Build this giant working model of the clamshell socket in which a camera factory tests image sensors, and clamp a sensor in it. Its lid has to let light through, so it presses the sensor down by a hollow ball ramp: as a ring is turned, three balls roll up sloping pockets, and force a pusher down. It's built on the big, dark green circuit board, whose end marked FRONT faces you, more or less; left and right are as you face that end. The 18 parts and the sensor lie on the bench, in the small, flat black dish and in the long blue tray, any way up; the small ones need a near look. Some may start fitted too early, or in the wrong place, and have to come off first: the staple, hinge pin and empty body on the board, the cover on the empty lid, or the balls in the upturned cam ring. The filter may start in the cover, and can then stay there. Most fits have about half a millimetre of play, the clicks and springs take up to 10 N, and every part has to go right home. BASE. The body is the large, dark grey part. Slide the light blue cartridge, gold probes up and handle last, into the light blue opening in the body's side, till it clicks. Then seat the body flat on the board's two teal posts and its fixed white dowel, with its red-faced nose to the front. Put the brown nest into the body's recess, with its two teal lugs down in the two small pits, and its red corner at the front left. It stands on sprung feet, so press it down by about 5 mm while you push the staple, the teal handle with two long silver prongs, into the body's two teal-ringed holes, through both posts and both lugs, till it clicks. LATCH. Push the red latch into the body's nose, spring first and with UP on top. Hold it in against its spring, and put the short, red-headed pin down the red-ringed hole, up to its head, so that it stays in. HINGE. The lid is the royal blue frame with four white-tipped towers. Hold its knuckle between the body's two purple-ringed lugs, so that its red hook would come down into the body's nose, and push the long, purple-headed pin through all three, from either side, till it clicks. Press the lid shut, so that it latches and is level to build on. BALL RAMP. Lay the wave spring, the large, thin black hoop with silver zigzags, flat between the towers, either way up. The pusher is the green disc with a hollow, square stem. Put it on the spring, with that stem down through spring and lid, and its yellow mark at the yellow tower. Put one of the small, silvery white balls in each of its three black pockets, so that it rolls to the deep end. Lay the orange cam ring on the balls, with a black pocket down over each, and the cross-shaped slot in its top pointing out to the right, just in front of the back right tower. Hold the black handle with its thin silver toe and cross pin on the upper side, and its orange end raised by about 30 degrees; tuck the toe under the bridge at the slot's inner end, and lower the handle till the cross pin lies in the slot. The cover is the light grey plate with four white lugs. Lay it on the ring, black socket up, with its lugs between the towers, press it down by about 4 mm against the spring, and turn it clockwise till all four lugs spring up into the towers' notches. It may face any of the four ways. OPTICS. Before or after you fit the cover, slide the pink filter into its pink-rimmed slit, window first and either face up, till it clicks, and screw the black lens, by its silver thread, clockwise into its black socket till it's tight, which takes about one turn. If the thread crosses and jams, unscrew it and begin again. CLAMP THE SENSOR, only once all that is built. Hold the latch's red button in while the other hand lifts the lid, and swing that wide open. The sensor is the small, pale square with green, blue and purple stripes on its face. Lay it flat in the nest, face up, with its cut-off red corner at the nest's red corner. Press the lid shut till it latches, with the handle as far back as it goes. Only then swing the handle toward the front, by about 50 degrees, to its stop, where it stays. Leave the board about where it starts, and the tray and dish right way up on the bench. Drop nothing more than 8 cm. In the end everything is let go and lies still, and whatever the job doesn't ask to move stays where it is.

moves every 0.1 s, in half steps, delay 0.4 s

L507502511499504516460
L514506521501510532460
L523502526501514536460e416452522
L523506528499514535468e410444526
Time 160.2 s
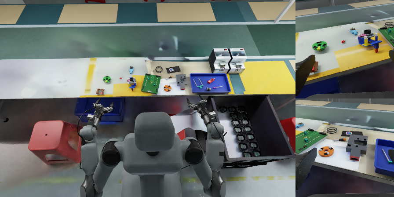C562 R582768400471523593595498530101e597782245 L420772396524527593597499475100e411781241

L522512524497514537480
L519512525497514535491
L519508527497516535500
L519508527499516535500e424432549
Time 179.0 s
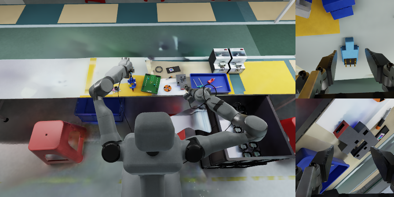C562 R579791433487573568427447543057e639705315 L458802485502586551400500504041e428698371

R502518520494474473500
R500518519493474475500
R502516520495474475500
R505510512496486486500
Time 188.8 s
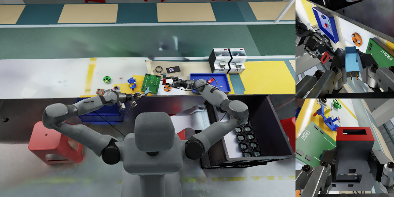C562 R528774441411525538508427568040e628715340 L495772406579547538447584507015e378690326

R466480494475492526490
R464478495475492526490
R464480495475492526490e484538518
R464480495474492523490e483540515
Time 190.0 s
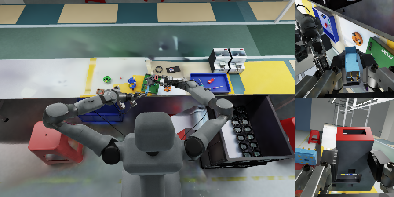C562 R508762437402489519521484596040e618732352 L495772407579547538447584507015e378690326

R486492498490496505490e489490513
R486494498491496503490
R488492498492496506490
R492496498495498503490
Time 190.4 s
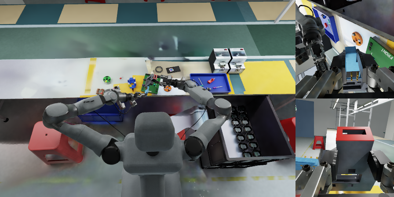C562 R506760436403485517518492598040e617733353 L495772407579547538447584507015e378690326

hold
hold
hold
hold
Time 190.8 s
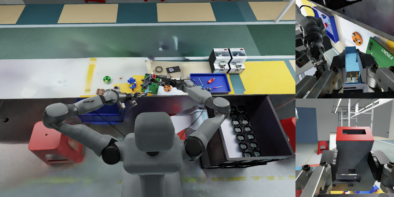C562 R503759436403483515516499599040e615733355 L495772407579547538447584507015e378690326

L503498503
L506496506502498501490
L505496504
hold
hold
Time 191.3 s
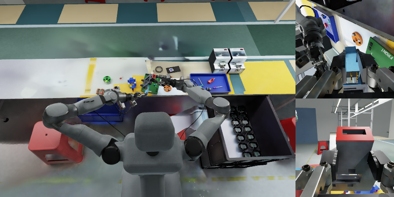C562 R503759436403483516516499599040e615733355 L495772407579547538447584507015e378690327

hold
hold
L501498503
L501496504
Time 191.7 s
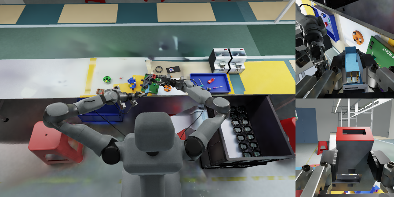C562 R503759436403483516516499599040e615732355 L496772408579547539446584507015e379689327

L500498506
L500500508
L500500506
L500500506
L500500506
L500500508
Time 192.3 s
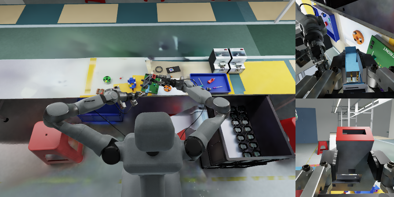C562 R503759436403483516516499599040e615732355 L496771408579547540446584507015e379689328

L501498511
L502498515
L502498513
L502498513
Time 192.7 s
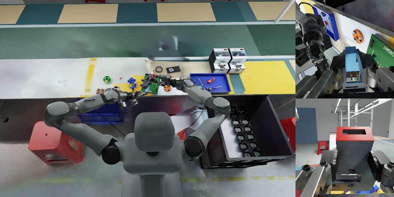C562 R503759436403483516516499599040e615732355 L496771409579547539446584507015e379689328

L502498515
L502498513
L502498513
L502498515
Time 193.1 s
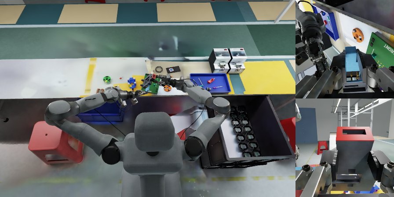C562 R503759436403483516516499599040e615732355 L497771411579547539446584507015e380688330

L502498513
L502498515
L501498517
L500498515
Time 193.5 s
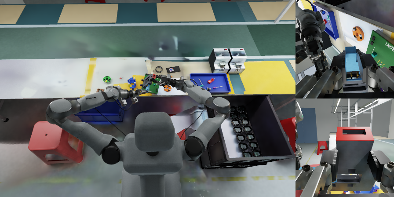C562 R503759436403483516516499599040e615732355 L497771414579547539446584507015e382688332

L502498515
L501498517
L502498515
L501498517
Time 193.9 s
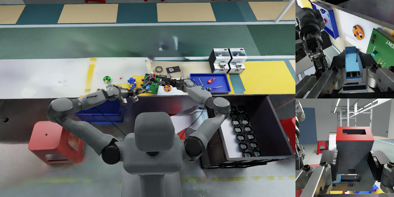C562 R503759436403483516517499599040e615732355 L498771416579547539446584507015e383688334

R497498497 L500498519
R497498497 L501498517
R497498497 L501498517
R497498497 L500498519
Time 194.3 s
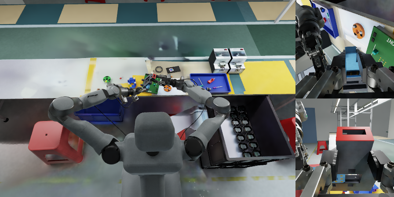C562 R503759436403483516517499599040e615732355 L498771418579547539446584507015e384688335

R497498497 L500498515
R497498497 L500498515
R497498497 L500498519
L501498517
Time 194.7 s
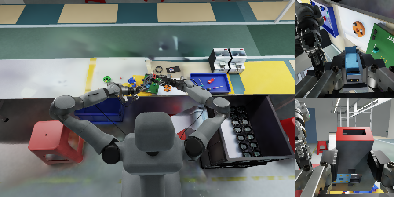C562 R504759436403483516517499599040e615732355 L498771420579547539446584507015e385688337

L502496515
L501494517
R497498497 L502492520
R495500494 L502490521
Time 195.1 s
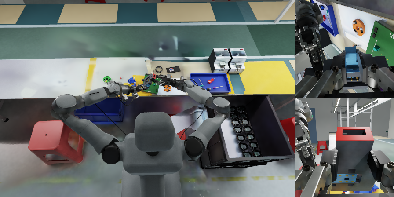C562 R503759436403483516517499599040e615732355 L499772423579547539446584507015e386688338

R494500492 L498490518
R491500489 L500500500500500500490
R491500489
R491500489
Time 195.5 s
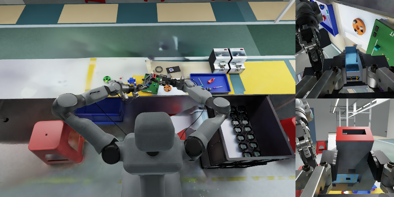C562 R504759437403483517518499598040e615732355 L499771424579548538446584507015e387687340

R490500491
R490498491
R492498491 L500496506
R492500491 L501494509
R492498491 L502494513
R490498491 L502492515
R491498489 L500494513
R489498488 L500494508
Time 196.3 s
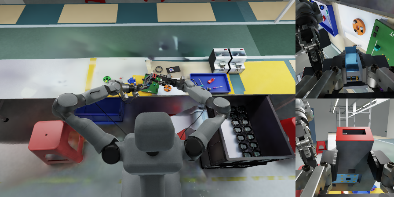C562 R504759437403483518518499598040e615732355 L500772424579548538446584507015e388687340

R490498486 L502492515
R490498486 L502490520
R490498486 L503488524
R486498485501494503490 L502486526
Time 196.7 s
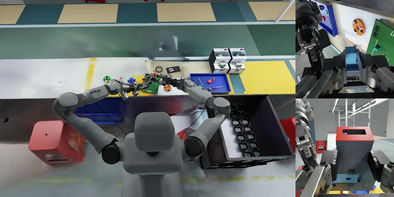C562 R505759438403483518518499598040e616732355 L500772425579548537446584506015e388687341

R485498483501494503490 L502484528
R483500480502492501490 L499484529
R481502479500492500490 L499486523
R483502480500494500490 L500486519
R482502478500494500490 L498490512
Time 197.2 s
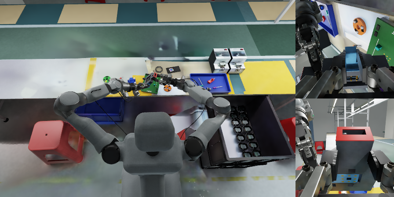C562 R506758439403483519520499598040e616732355 L501771426579549536446584506015e390687342

R482502478500492500490 L496492505
R482502478500492500490 L496494501
R483502480500494500490 L494498498
R485502483 L495498496
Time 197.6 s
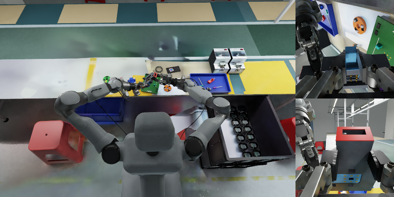C562 R506758439403483519520499598040e615733355 L501771427579549536445584506015e390687342

R486500483 L495500494
R489498488
R490498491
R492498491 L499496504
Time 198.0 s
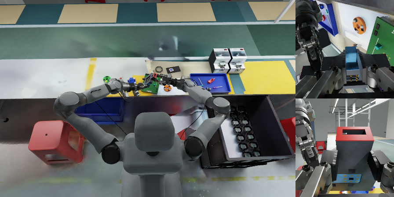C562 R505759438403483518518499598040e615733355 L500771426579548537446584506015e389687342

R492498491 L499496504
R492498491 L499496504
R492498491 L499496504
R492498491 L499496504
R492498491 L499496504
R492498491 L499496504501500498514
R492498491 L499496504501500498508
R492498493 L499496504
L499498504
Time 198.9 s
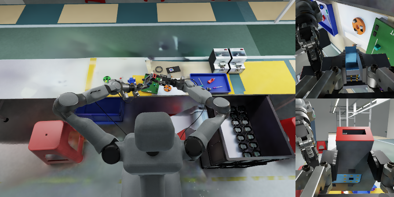C562 R504759437403483517518499598040e615733355 L500772425579548538446584506015e388687341

L499498504
L499498504
L475484492
L452470481498498499500
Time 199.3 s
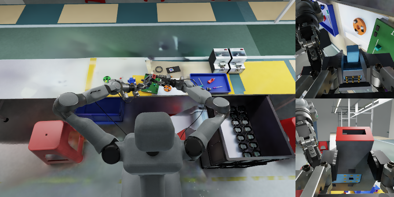C562 R503759436403483516516499599040e615733355 L500771425580548537446584507023e388687340

L449468476
R511490491501492490490 L476480482483496501500
R518480476500482479490e506448502 L494490492468490502500
R524466478501480477490e506436502 L500490500466488502500
R522468477501478477490 L497490501468486502500
R514484488500488485490 L497494503467486504500
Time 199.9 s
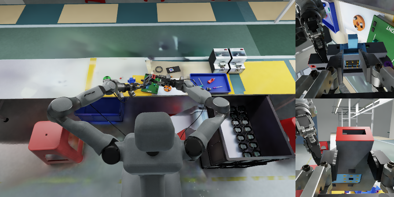C562 R502759433402486512512499599040e615730355 L491766423579549537447585500023e384685333

R507492504 L499494504467486504500
R501504503 L496496505469484505500
L494498505468484507500e521484513
L496498507468484507500e521488515
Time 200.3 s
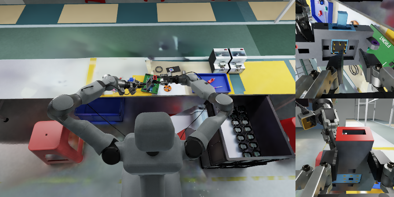C562 R506754429400499498498498600040e616722356 L491764423575557533448582475023e387680334

L501494509471484506500
L500500506470482507500
L498498508472482508500
L495500509472480508500
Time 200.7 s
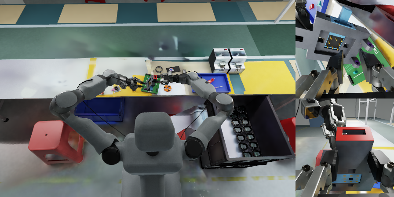C562 R506753429400500498498498600040e616721356 L490763425569567527451571449023e393675337

L497502510472480508500
L497502510474480509500
L497504510474478509500
L498506506474478511500
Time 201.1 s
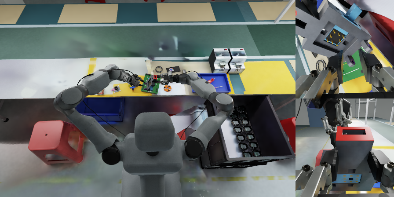C562 R506754429400500498498498600040e616721356 L490763426563575520457555428023e400671340

L498508506474478511500
L500508506476476511500e528502524
L498510506476476511500e528504524
L503510503476476509500
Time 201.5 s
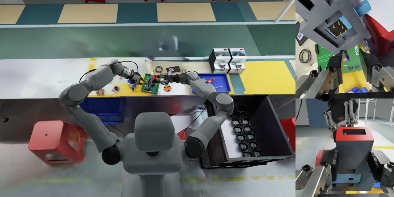C562 R506754429400500498498498600040e616721356 L489763428555582514468536412023e406669344

Re497490501 L500512506478476510500
Re497490501 L499514504477474512500
L497516503477474512500
L500510500489486507500
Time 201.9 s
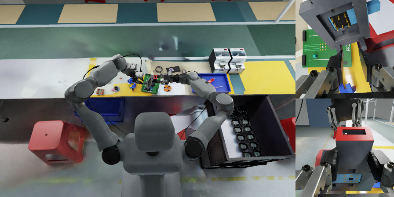C562 R506754429400500498498498600040e616721356 L489765429546588507484516403023e413668348

L497506501
L499504497
L499502496
L499502496
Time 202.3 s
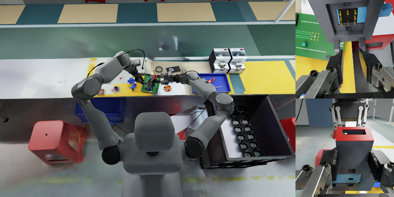C562 R506754429400500499499498600040e615720356 L489767430539592501502501400023e420668352

L499502496
L501502496
hold
hold
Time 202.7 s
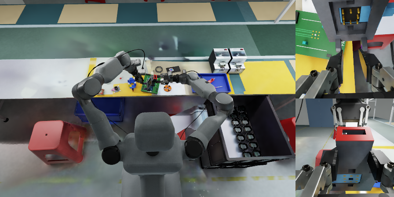C562 R506754429400500498498498600040e615720356 L488767430538592502503500400023e420668352

hold
hold
L502508501500500500540
L504514501500500500540
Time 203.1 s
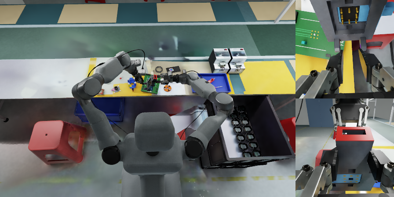C562 R506754429400500498498498600040e615720356 L488767430538592501503500400023e420667352

L504520499498500499539
L507522498498502499521
L506522500500500500510
L505520504
L506524500
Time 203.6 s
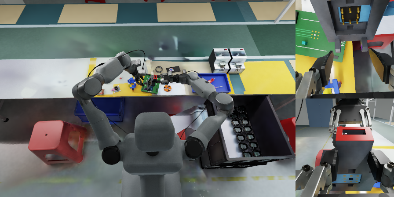C562 R506754429400500498498498600040e615720356 L489768430538592502503501400058e421668353

L509526499
L509522497e492520512
L509518497e491520510
L509516499
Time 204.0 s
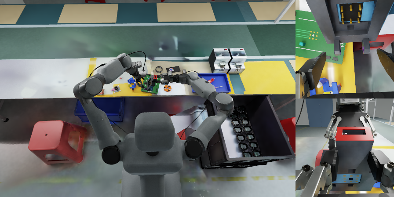C562 R506754429400500498498498600040e615720356 L490773430538592502503501400073e421670354

L506516500
L504516499
L506514500
L505508497
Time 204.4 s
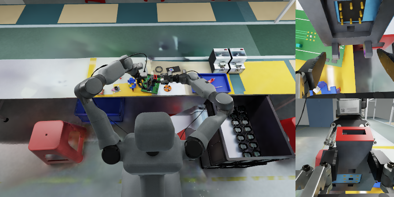C562 R506754429400500498498498600040e615720356 L492776430538592501503501400073e420672356

L503504499
hold
hold
hold
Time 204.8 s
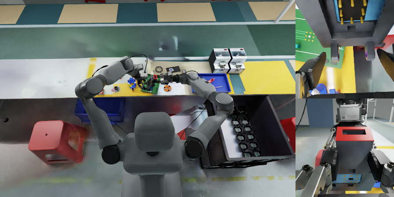C562 R506754429400500498498498600040e615720356 L492779430538592501503500400073e421673357

L502502501500500500471
L502502501500500500471
L500500500500500500480
L499500502500500500484
L499500502500500500484
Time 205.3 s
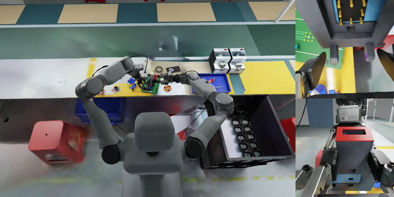C562 R506754429400500498498498600040e615720356 L492779430538592501503500400069e421673357

L500500500500500500484
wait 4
R501500498500500500514
R501500498500500500508
R500500500500500500505
R503500503
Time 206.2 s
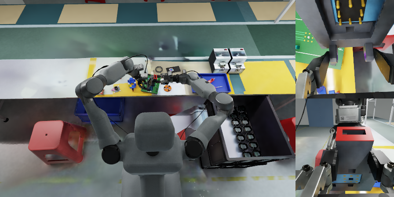C562 R506754429400500499499498600040e615720356 L493779430538592501503500400062e421674357

R503500503
hold
R531500501
R561500500
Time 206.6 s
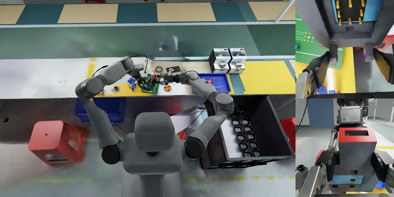C562 R506753429400500498498498600048e616720356 L493779430538592501503500400062e421674357

R579500504
R573502496 L501502509508508502490
R569502486 L505504518514516502490
R569502482 L511504518516520503490
R569504482 L509506519516518503490
R567504479 L509506518516518503490e496510505
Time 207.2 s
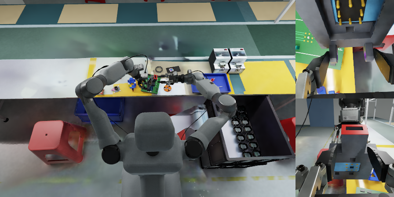C562 R518753428400500498498498600048e619720352 L493779430538592502501501400062e421674357

R569504480 L509506518516518503490e494512506
R541504490 L517506520518522502490
R513504500 L516506524523526505490
R497504497 L516508524523528507490
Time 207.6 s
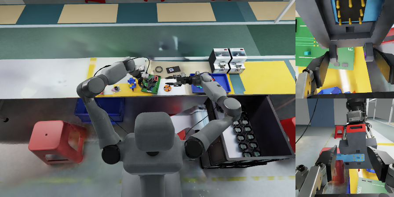C562 R532753424400500498498498600048e624720346 L494780435536593508488513402062e422674358

R497504497 L514510521522528509490
R499504497 L511508526524526510490
L512510523522526511490e504510508
L512508523522528511490e501512509
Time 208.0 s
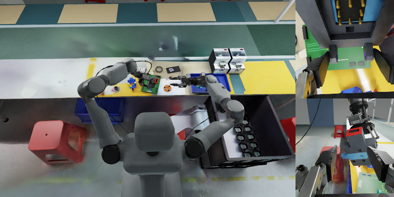C562 R539753422400500499499498600048e627720343 L496781440535592517471528408062e423675359

L519508525522528509490
L515508526524526512490
L514510521521526513490
L510512522521524515490e508510509
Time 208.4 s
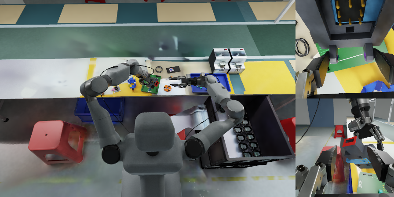C562 R539753422400500499499498600048e627721343 L498783446531591526450539423062e426675360

L511510524522524515490e505514510
L518510522521524515490
L516510522520526517490
L516510524519526519490e513512511
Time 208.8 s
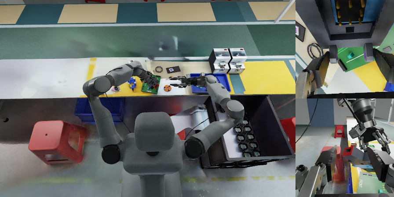C562 R539753422400500498498498600048e627721343 L500784452529589536433546442062e429676362

L509510526521522519490e507518513
L515508526520522517490
L516510522519524519490
L513512525519524521490
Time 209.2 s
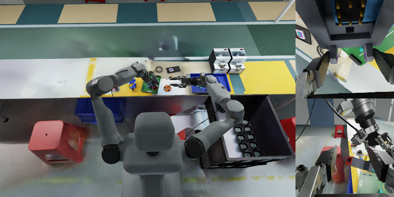C562 R539753422400500498498498600048e627721343 L503786458526585545418544463062e433677364

L509512526518522522490e508524515
L508510528518522522490e503532518
L515510526517520520490
L514508528518520522490
